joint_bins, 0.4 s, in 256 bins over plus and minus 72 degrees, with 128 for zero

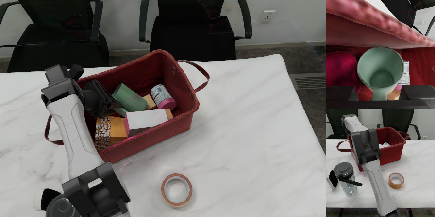R joints 28 146 143 -69 38 -13, 503 138 108, 51 -43 -74, 38 -67 64, 19. Camera 148 -12 765, 47 1 -88, 0 -100 -1

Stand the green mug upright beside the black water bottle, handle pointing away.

127 119 114 139 127 124 0
